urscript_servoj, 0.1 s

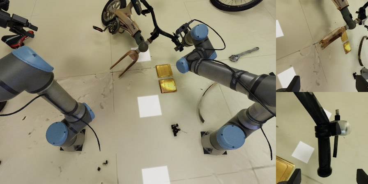R joints -54 -98 -112 -33 72 -6, 619 -269 219, 56 1 -83, 50 -80 33, 88. L joints -42 -100 -66 -137 59 67, 479 577 438, 10 -70 -71, -19 -71 68, 88. Camera -142 8 1001, 44 2 -90, 2 -100 -2
servoj([-0.9390, -1.7041, -1.9476, -0.5745, 1.2561, -0.1037]) # right
rq_move(0) # right
servoj([-0.7306, -1.7464, -1.1471, -2.3911, 1.0280, 1.1636]) # left
rq_move(0) # left

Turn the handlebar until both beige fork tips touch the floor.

servoj([-0.9365, -1.7107, -1.9471, -0.5623, 1.2509, -0.1150]) # right
